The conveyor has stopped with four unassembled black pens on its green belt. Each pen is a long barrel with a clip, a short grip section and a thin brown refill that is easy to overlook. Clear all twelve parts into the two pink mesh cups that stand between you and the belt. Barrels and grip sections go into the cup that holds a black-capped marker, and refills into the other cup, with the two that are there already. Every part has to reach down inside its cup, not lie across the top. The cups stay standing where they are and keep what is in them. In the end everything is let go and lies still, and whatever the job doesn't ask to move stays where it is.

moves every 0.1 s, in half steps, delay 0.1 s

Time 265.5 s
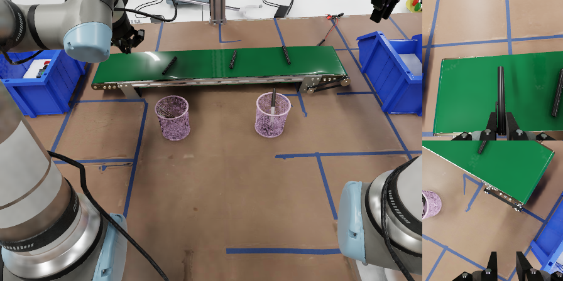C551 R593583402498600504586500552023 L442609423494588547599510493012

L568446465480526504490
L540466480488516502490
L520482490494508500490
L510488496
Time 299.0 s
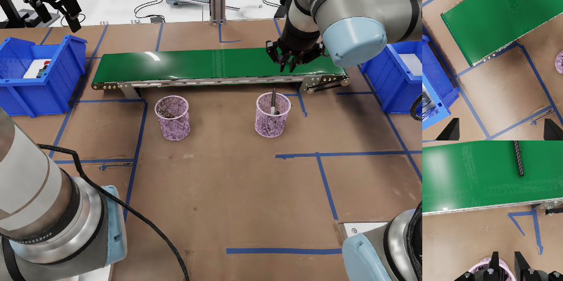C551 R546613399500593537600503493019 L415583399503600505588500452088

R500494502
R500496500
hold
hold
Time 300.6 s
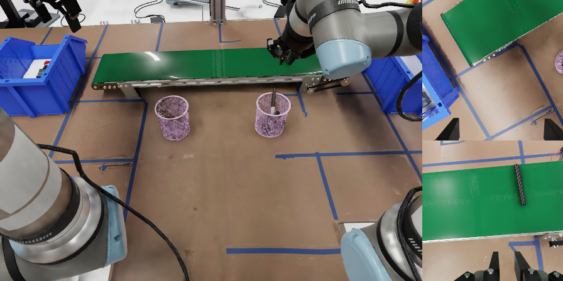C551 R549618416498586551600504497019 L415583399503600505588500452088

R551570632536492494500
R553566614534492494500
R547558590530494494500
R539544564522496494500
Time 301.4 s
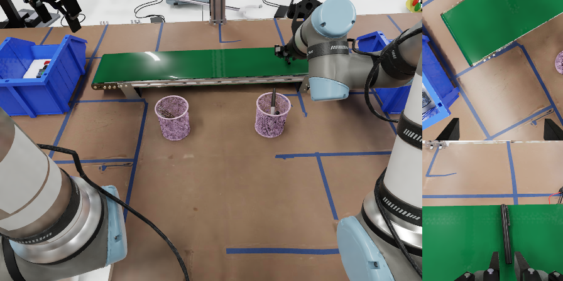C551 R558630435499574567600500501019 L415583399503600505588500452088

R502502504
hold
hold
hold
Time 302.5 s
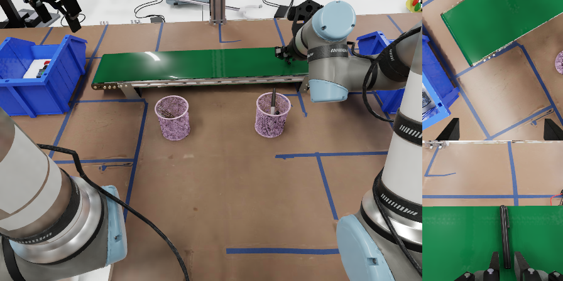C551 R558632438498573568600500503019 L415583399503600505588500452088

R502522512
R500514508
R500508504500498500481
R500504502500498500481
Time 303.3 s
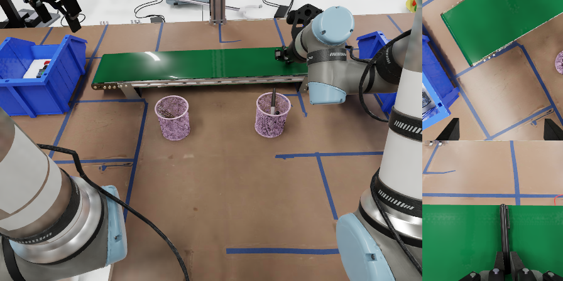C551 R558635439497573568600500504010 L415583399503600505588500452088

R496440478484502498490
R490410458466502498490
R479388424452502498490
R471376392442502499490
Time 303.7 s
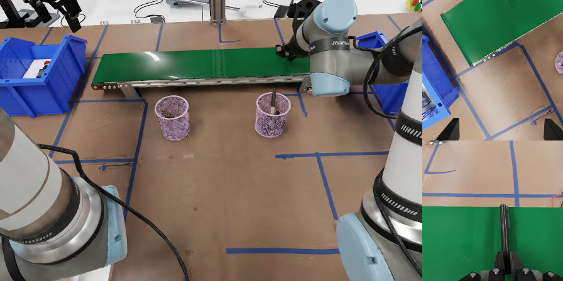C551 R558628437497579561600500504010 L415583399503600505588500452088

R463374366436502499490
R471402388450502498490
R469404378448502498490
R467406372446502499490
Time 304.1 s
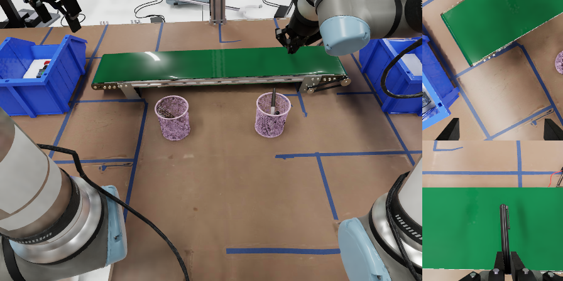C551 R554616425498590543600501503010 L415583399503600505588500452088

R463400358442502497490
R461398350436502497490
R469420382450502498490
R471420382448502498490
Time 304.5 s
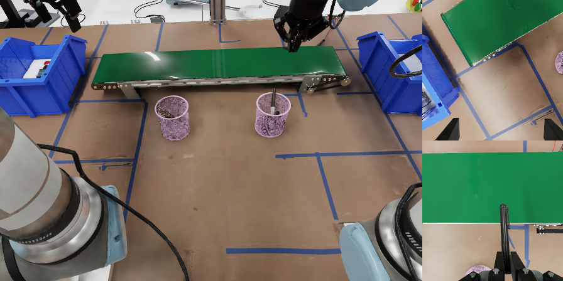C551 R550606409499598520600500503010 L415583399503600505588500452088

R479442416464500498490
R485458442476500498490
R492474466486500498490
R496484482494500500490
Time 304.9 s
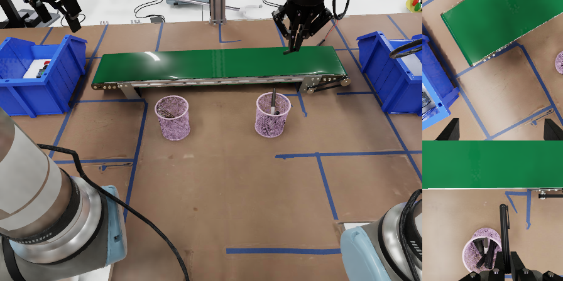C551 R547599398500600504600500502010 L415583399503600505588500452088

R496490490
R498494494
R498496498
hold
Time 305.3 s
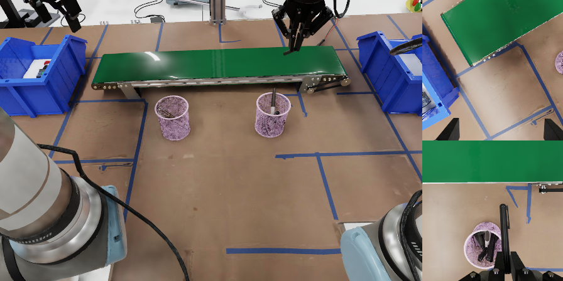C551 R547597397500600501600500502010 L415583399503600505588500452088

hold
R490528468488500500490
R473576404464500498490
R465598370452502498490
R471590382456502498490
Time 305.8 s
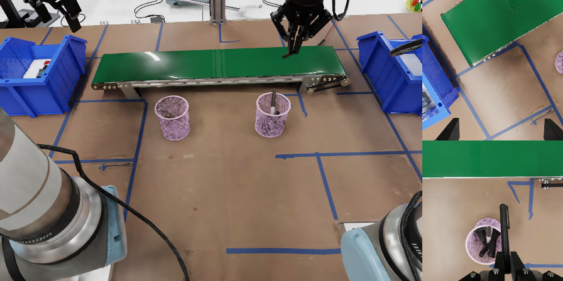C551 R546600393499600497600501502010 L415583399503600505588500452088

R479564414468502498490
R490538450482500498490
R496520474490500498490
R498512486
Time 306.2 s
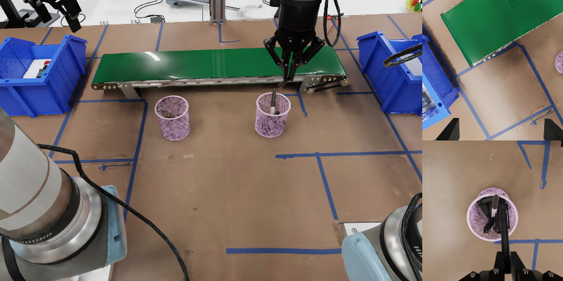C551 R543608381500598482600500501010 L415583399503600505588500452088

R500508494
R500506496
R500504500
hold
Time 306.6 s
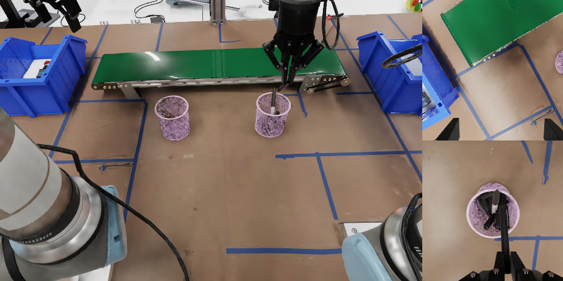C551 R542609380500598480600500502010 L415583399503600505588500452088

hold
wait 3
R490504504
R482512504496500500490
R472518506
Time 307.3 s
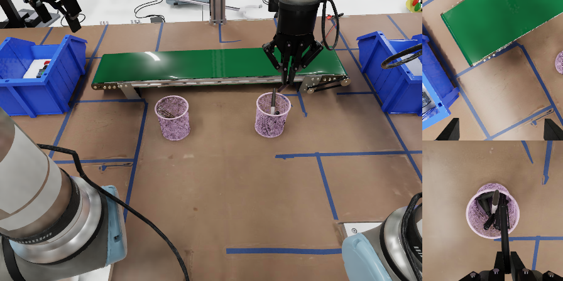C551 R542610380501598480600500502010 L415583399503600505588500452088

R466524506492500500490
R462526506492500500490
R460526506490500500490
R468522504492500500490
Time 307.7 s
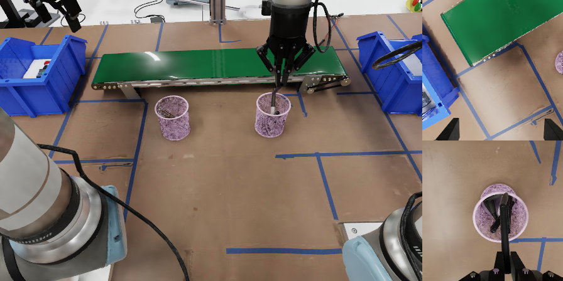C551 R539612381501598478600500502010 L415583399503600505588500452088

R476526506488500500490
R486530510484500500490
R492536512478500500490
R496536512478500500490
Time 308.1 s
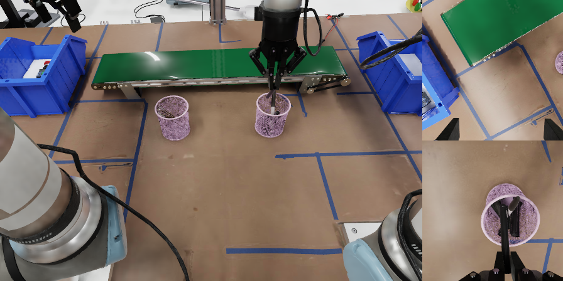C551 R535615382501596473600500502010 L415583399503600505588500452088

R498538512478500500490
R500540512478500500490
R500542512478500500490
R500538512480500500490
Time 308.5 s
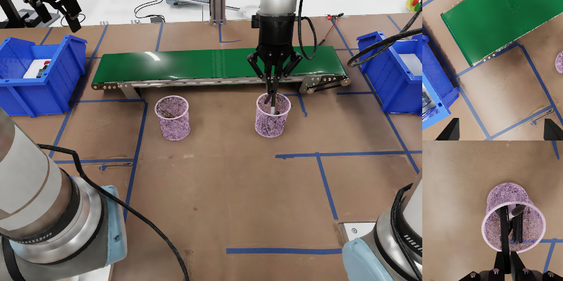C551 R535620383501594465600500502010 L415583399503600505588500452088

R500540508486500500490
R500542506490500500490
R500538502
R500528502496500500514
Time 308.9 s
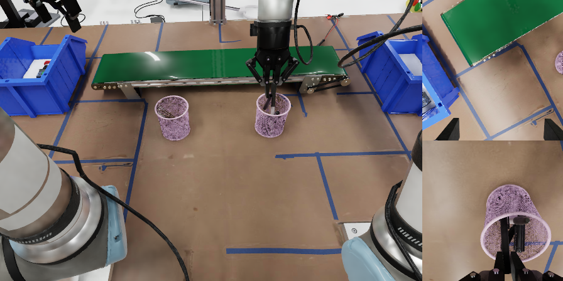C551 R535625384501591459600500502010 L415583399503600505588500452088

R500520500498500500507
R500512498498500500507
R500506498500500500507
R500488498
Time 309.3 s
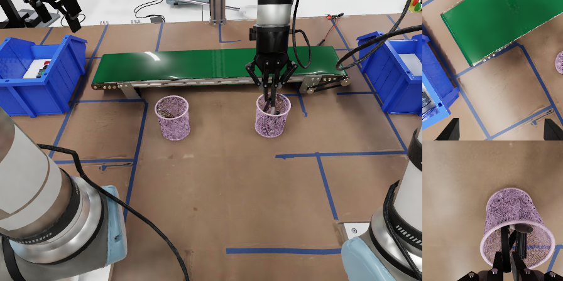C551 R535627385501591458600500502016 L415583399503600505588500452088

R500474498
R524432506516500502513
R546392516534500502513
R582374527550500502540
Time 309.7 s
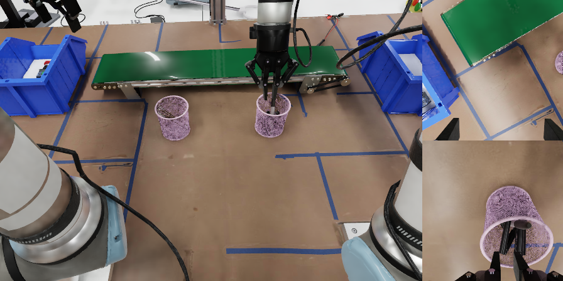C551 R535625385501591459600500502017 L415583399503600505588500452088

R610370535560500501540
R594402529548500502540
R570434521534500500540
R542462512520500500540
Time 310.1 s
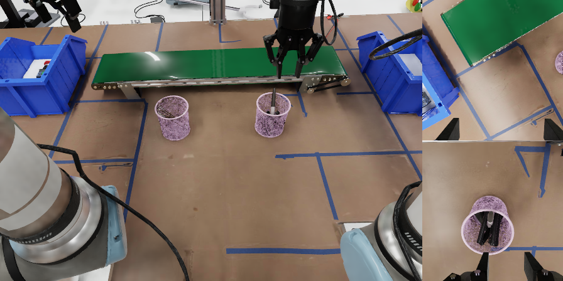C551 R546611388500598479600500502048 L415583399503600505588500452088

R522480506510500500534
R512490502504500500527
R506494500502500500521
R502496500502500500512
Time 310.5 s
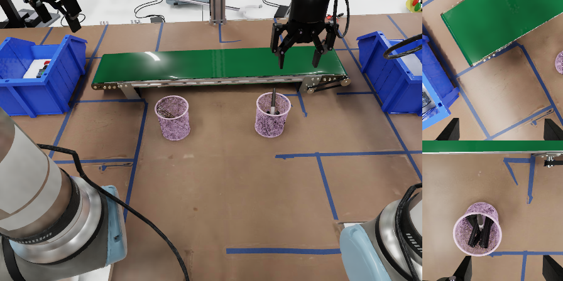C551 R550607390500599485600500502086 L415583399503600505588500452088

hold
hold
hold
hold
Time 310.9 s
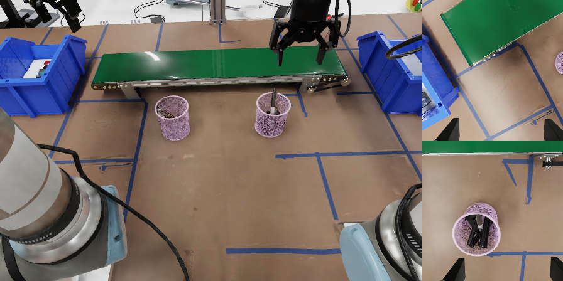C551 R550607390500599486600500502089 L415583399503600505588500452088

hold
R522488512502502502500
R584454541510502504500
R667410570520502504500
R741368586532500504500
R711384570528500502500
R723378554528500498500
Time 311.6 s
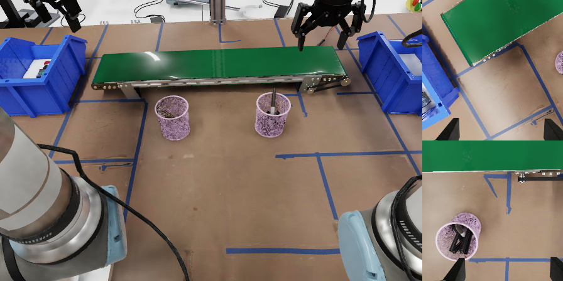C551 R566598397498600493600502501088 L415583399503600505588500452088

R686398532524500496500
R636424519516500496500
R588450509510500498500
R548472504506500498500
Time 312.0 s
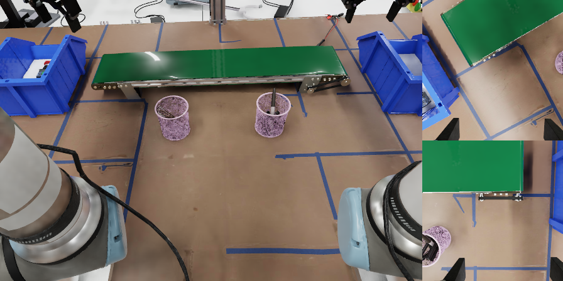C551 R589586402499600503600501502088 L415583399503600505588500452088

R524486502
R512492502
R506496502
R504496502
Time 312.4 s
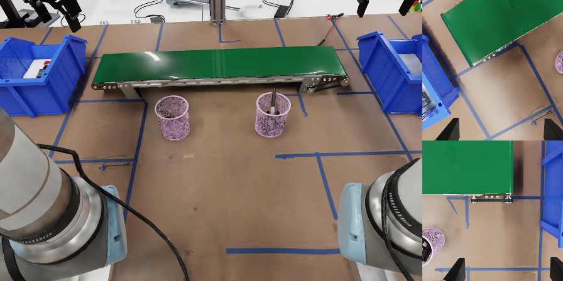C551 R593584402500600505600500502088 L415583399503600505588500452088

hold
hold
hold
hold
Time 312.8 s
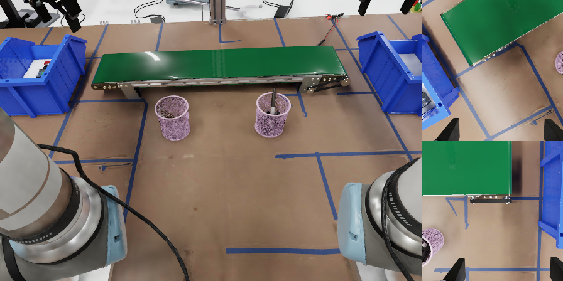C551 R593583402500600505600500502088 L415583399503600505588500452088

hold
hold
hold
hold
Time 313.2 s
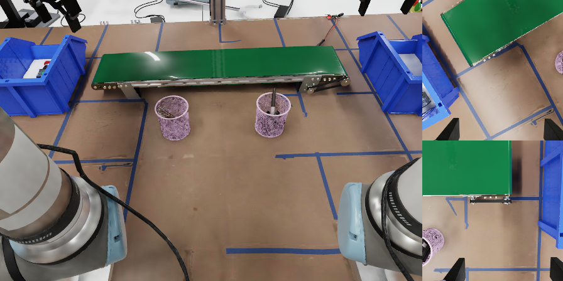C551 R593583402500600505600500502088 L415583399503600505588500452088

hold
hold
hold
hold
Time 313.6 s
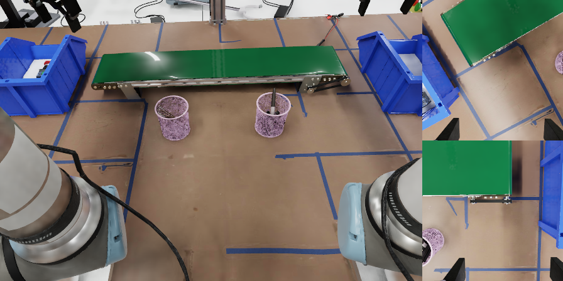C551 R593583402500600505600500502088 L415583399503600505588500452088

hold
hold
hold
hold
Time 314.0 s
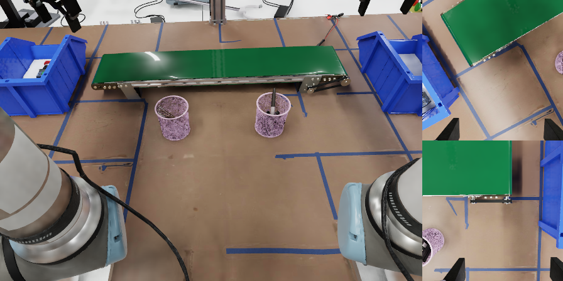C551 R593583402500600505600500502088 L415583399503600505588500452088

done
